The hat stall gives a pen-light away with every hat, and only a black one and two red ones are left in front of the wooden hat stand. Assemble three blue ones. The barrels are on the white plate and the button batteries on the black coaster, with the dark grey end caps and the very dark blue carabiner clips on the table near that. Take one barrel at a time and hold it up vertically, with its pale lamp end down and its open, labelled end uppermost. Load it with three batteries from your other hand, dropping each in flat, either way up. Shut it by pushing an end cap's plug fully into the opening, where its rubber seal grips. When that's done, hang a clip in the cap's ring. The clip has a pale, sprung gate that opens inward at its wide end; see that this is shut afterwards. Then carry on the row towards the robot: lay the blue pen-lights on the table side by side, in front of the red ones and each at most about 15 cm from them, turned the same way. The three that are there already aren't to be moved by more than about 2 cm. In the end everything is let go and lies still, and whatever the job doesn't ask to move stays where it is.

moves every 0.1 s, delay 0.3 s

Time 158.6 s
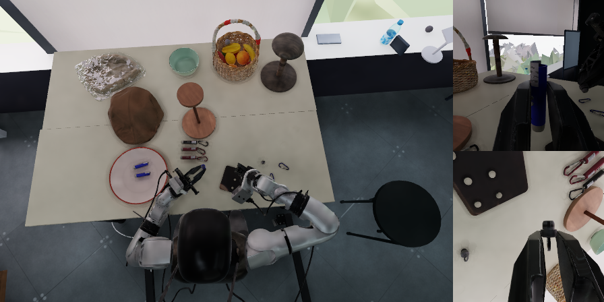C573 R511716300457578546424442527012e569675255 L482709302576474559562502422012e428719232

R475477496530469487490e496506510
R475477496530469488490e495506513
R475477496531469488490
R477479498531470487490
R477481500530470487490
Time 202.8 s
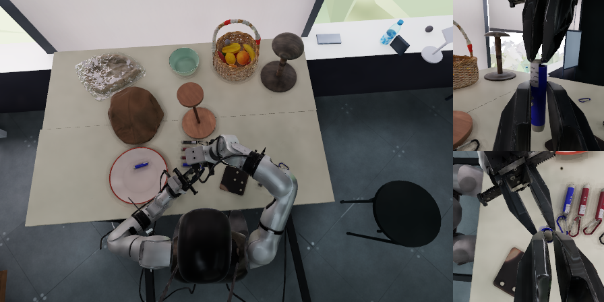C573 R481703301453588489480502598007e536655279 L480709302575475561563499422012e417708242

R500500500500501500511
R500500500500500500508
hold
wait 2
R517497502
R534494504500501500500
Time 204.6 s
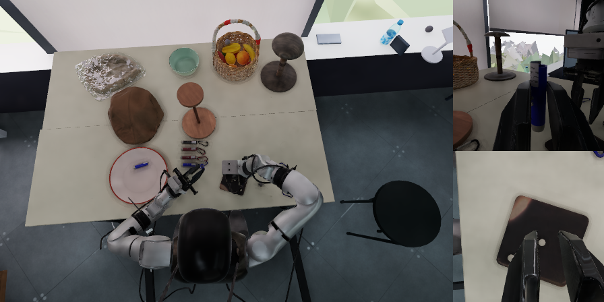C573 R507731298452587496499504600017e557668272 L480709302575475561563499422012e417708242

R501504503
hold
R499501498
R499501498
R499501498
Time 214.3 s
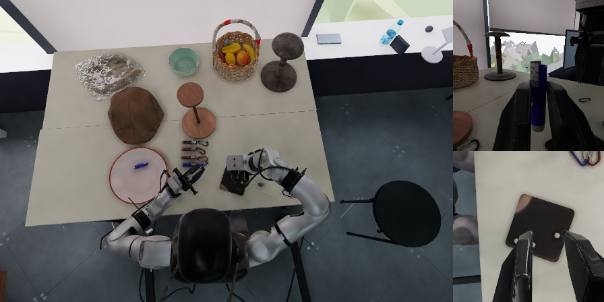C573 R515718297451587498501503600025e562665264 L480709302575475561563499422012e417708242

R546540486501507500500
R531536491501504500500
R516531494
R504519497
R501509497
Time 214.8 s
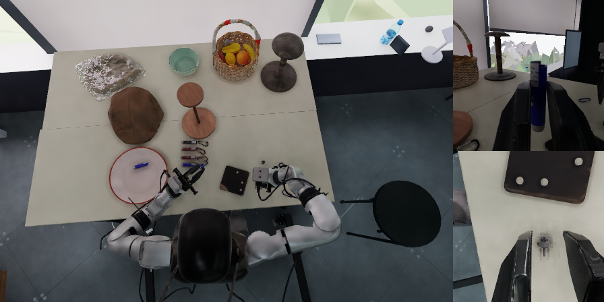C573 R534734292452588504512502599025e569669254 L480709302575475561563499422012e417708242

R499503497
R499503496
R499503496
R499503496
R499502497
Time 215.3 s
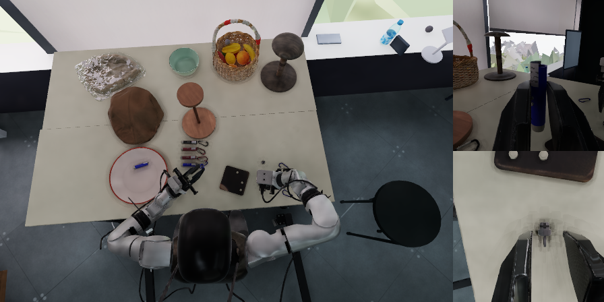C573 R537739292452588506513500599025e569671255 L480709302575475561563499422012e417708242

R499502498
hold
hold
hold
hold
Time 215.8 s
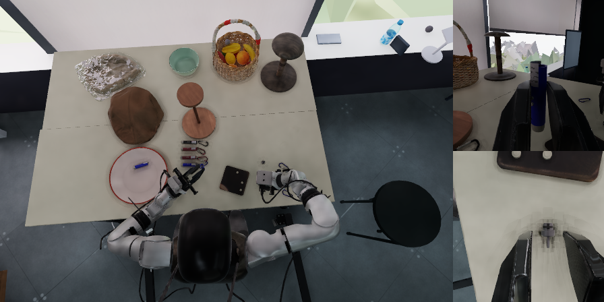C573 R536740291452587504512502599025e569672255 L480709302575475561563499422012e417708242

R500504501
R501507501500501500500
R501508502
R502508502
R501506502500501500500
R501506501
R501506501
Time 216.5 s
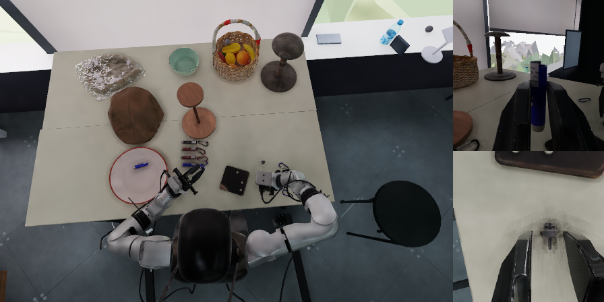C573 R536742292452588504513502599025e568673256 L480709302575475561563499422012e417708242

R501505501500501500474
R501502501500501500474
R500500501500501500487
R500500500500501500488
R500500500500500500488
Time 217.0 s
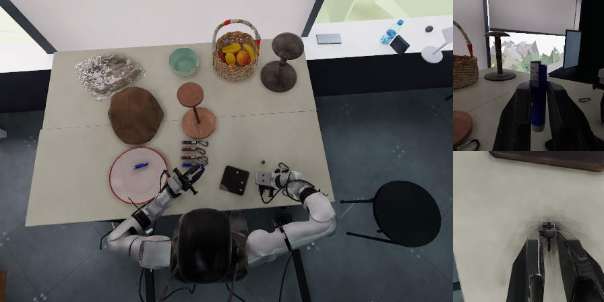C573 R537745292452588504513502599013e568674257 L480709302575475561563499422012e417708242

R500500500500500500488
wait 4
R498482500501499500490
R495464501502498499490
R488461501512487495490
R480470501521477491490
R476478500527469487490
R473478503530468487490
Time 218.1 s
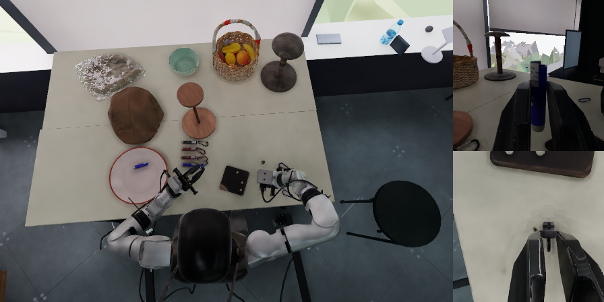C573 R537738293453588507513498599012e569671254 L480709302575475561563499422012e417708242

R472478504531467487490
R472477505531467487490
R473477505531468486490
R473476505532468487490
R473476505532468487490
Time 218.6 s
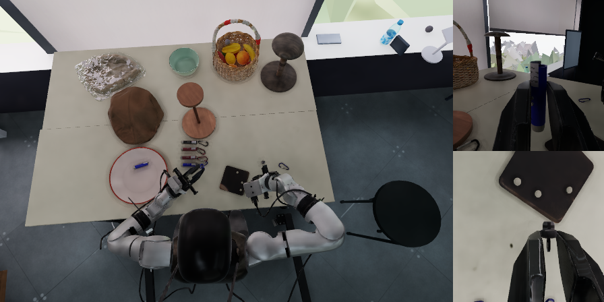C573 R526728293460589523468463587012e569667250 L480709302575475561563499422012e417708242

R472476505532468487490
R471476505531468487490
R471475505531468487490
R472475505532468487490
R472476504532467487490
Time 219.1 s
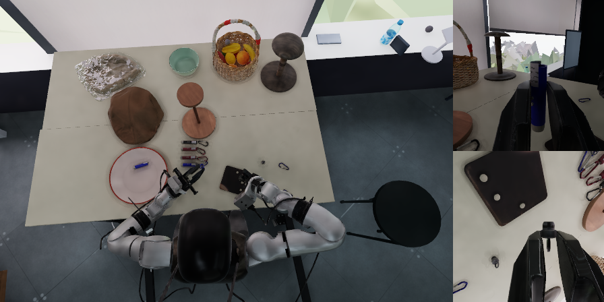C573 R513718294459580545426442534012e569666251 L480709302575475561563499422012e417708242

R472476504532468487490
R471475504532468487490
R471475503532468487490
R472476503532468487490e494501515
R473478504532468486490e494503515
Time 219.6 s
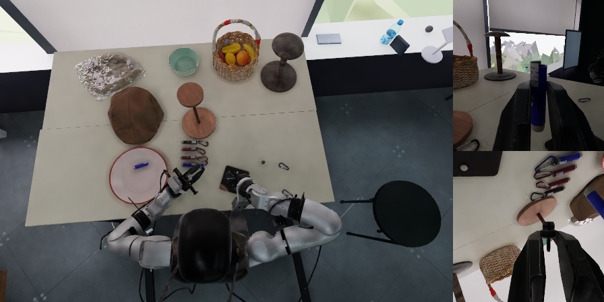C573 R501708295447564555415456470012e567665256 L480709302575475561563499422012e417708242

R474478507532469487490
R474482510526477490490
R476488514518486494490
R477496517509494498490
R479500521506499499490
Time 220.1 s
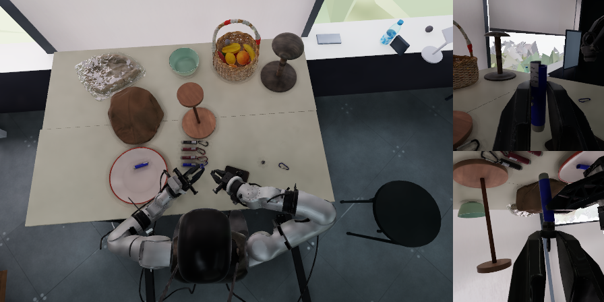C573 R490701295432553551434488425012e564665262 L480709302575475561563499422012e417708242

R487501517504501500490
R495499511503502500490
R501496507503502500490
R500496504
R500496503
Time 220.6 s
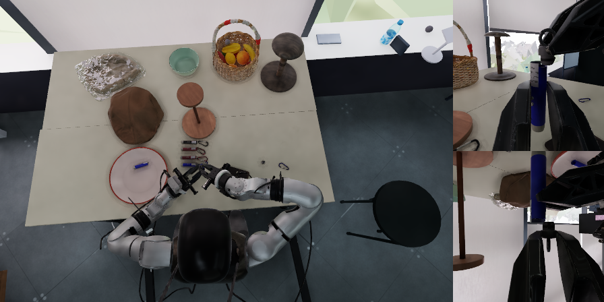C573 R481701300429551549442498418012e557666272 L480709302575475561563499422012e417708242

R499496503
R499496503
R499497502
R499497501
hold
hold
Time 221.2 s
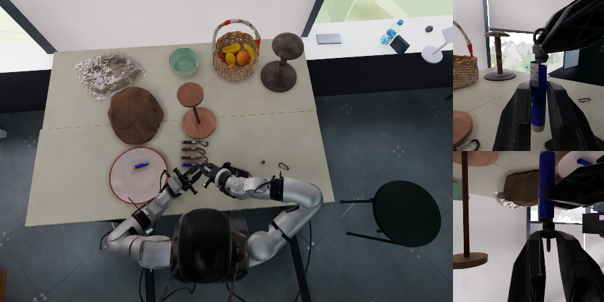C573 R481701301430550551441499419012e556666272 L480709302575475561563499422012e417708242

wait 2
R500502500
R500504500
R500504500
R501503500
R501503500
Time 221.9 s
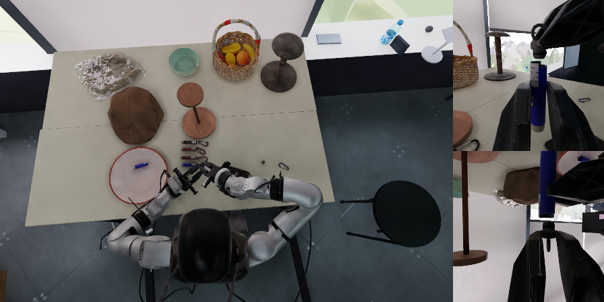C573 R481701301430549551441500419012e556666272 L480709302575475561563499422012e417708242

R501503499
R501503500
R501503500
R501502500
hold
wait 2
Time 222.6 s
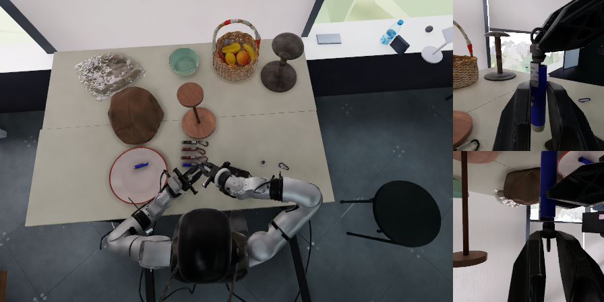C573 R481701302430549551441500419012e556667272 L480709302575475561563499422012e417708242

R500502500
R500505500
R500507500
R499507499
R499507498
R499509498
R499507498
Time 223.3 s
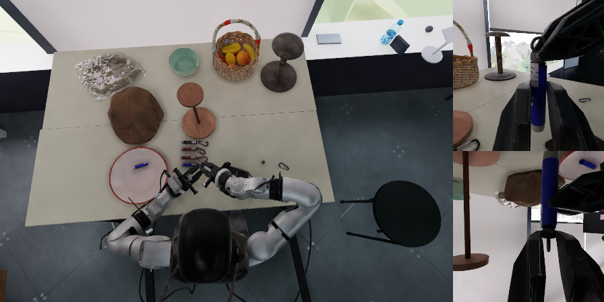C573 R481703302430549552441500420012e556668273 L480710303575475561563499422012e417708242

R499506498 L501497499
R500505497 L501496499
R500504497 L501497499
R500504497 L501497499
R500505497 L501497499
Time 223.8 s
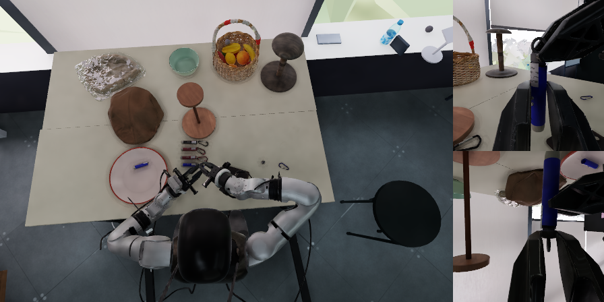C573 R481704302430548552440500420012e556669273 L480710303575476562563499423012e417708242

R500504497 L501497499
R500504497 L501497499
R500504498 L501497499
R500503499 L500497499
R501502499 L500497499
R501502499 L500497500
L500497500
L500498500
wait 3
R500500499
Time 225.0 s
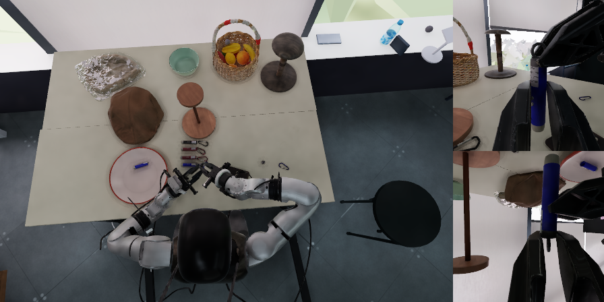C573 R481705302430549552441500419012e556669273 L480710303575476561563499422012e417708242

R500499500
R500499500499500500515
R500499500500500501515
R499499500500500501512
R499496501 L499507502498498502490
R499496501 L499506502498498502490
R499497501 L499506502498499502490
R500496502 L499505502
R506492497 L499505501
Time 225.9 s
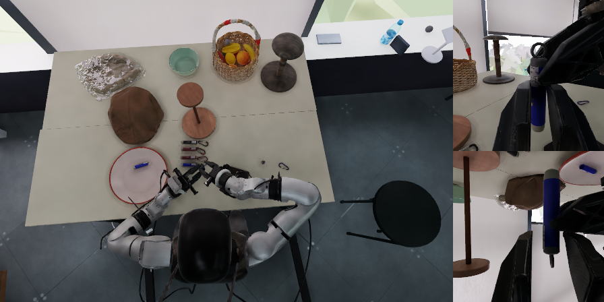C573 R481706302430550551441500420026e557669273 L481708302576473559562500421012e417708242

R512489492 L499504501
R515485489 L499504500
R514486487 L499503500
R521496488492512499500 L499502500
R529506491485525498500
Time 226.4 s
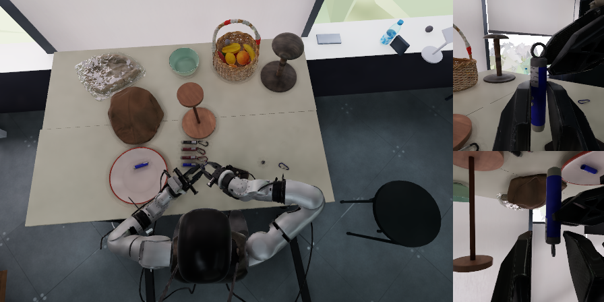C573 R485703300430550552440500420026e559668269 L481709302576474560562500422012e417708242

R534514491479534497500
R537516492477537497500
R538517492477537497500
R539517492476538497500
R537517490477538497500
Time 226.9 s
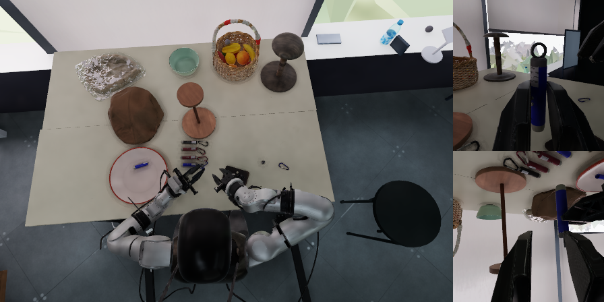C573 R497705295451563560418490444026e563666264 L481709302576475560562500422012e417708242

R536515489478537497500e500511505
R536514489479537496500
R537514490479537496500
R537516489477537496500
R539517490476539496500
